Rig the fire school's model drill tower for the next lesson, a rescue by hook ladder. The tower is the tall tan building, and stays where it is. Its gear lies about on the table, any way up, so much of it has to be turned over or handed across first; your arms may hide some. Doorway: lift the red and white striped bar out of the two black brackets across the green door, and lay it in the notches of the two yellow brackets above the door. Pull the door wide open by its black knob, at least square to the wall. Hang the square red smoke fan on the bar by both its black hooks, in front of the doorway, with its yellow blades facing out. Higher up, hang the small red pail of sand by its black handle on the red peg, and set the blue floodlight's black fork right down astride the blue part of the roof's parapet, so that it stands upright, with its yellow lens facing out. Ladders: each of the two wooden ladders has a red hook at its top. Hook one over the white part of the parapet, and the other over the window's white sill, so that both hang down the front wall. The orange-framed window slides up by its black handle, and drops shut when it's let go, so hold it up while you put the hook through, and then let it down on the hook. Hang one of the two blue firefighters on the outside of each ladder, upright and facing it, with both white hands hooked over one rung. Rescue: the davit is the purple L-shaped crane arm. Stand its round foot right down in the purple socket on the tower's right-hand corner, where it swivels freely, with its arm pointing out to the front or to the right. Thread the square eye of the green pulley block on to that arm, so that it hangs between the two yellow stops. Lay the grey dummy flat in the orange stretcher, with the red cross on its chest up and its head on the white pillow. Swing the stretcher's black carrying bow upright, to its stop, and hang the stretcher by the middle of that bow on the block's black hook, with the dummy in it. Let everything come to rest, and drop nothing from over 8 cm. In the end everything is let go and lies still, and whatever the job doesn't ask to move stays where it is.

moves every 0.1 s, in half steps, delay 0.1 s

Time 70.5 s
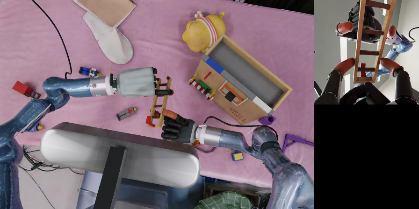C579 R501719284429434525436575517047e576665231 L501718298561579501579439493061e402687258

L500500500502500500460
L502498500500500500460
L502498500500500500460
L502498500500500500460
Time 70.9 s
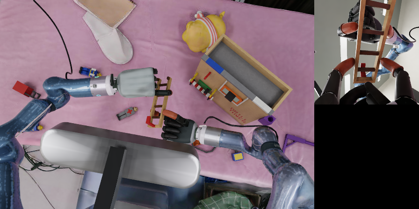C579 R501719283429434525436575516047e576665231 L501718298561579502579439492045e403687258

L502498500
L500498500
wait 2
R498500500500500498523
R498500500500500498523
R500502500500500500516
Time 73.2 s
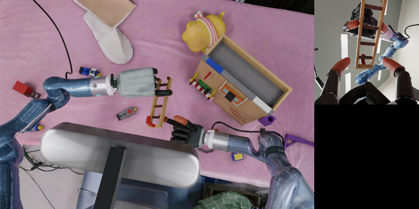C579 R508726280429434525436575517059e577673228 L501718298561579502579439492045e402687258

R493490507
R495492505
R499496504
L500498500500500498490
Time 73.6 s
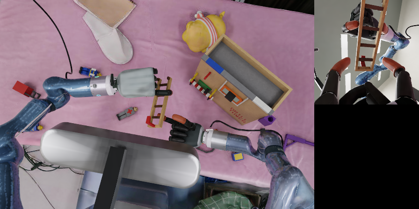C579 R507725281429434525436575517059e577671229 L501718298561579502579439492045e402687258

hold
hold
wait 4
R496496501
R492494501
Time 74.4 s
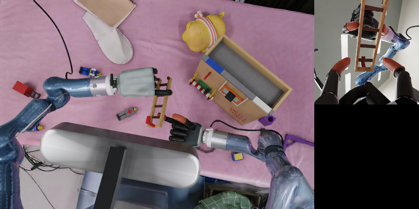C579 R507724281430433525435575517059e577671229 L501718298562578501578438492045e403687258

R491492504
R494494503
R496494503
R494494501
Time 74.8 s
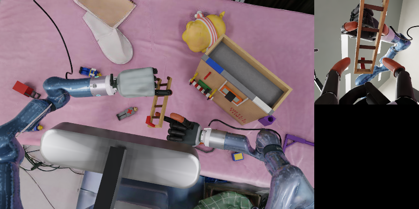C579 R505723282430433525435574517059e577670230 L501718298562578501578438492045e403687258

R492492503
R494494503
R494496503
R494494501502502498500
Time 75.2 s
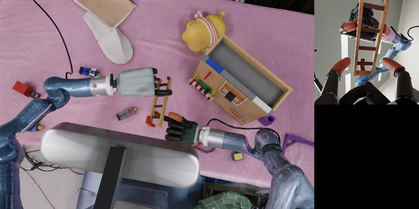C579 R504722282430433525435574517059e577669230 L501718298562578501578438492045e403687258

R492492503
R496494503
R496494503
R494494503
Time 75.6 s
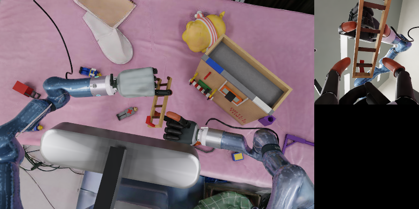C579 R502721283430434525436575518059e577668230 L501718298562578501578438492045e403687258

R492492503
R496494503
R496494503
R494492503
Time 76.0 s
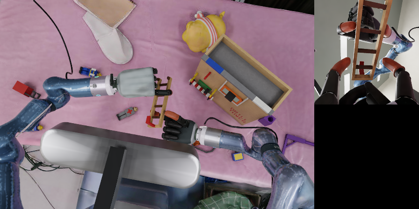C579 R501720283429434525436575518059e577667230 L501718298562578501578438492045e403687258

R492492503
R496496503500500500460
R500498500500500500460
R500500498500500500460
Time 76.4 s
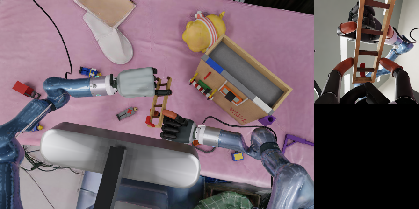C579 R500719284430433525436575518047e576666231 L501718298562579502578439492045e403687258

R500500498500500500460
R500500498500500500460
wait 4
L502500500498500500523
L502500500498500500523
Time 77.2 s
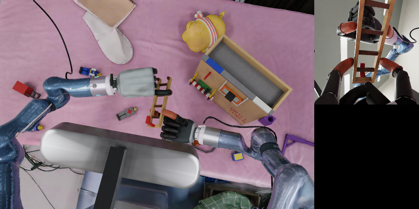C579 R500719284430433525436575518047e577666231 L501718298562579501578438492045e403687258

L502500500500500500519
L496506503502498502506
L496506503
L498504502
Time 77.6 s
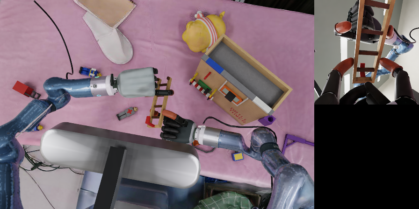C579 R500719283430433525436575518047e577666231 L502718298562578501578438493057e402687257

hold
L488486500
L476470500
L468462504
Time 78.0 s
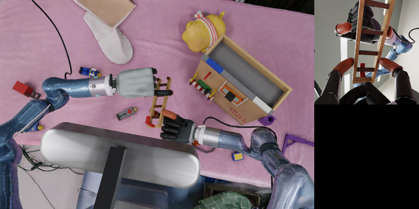C579 R500719283430433525436575518047e577666231 L500716297562578501578438493057e400686257

L470466503
L476470502
L480476502
L486484501
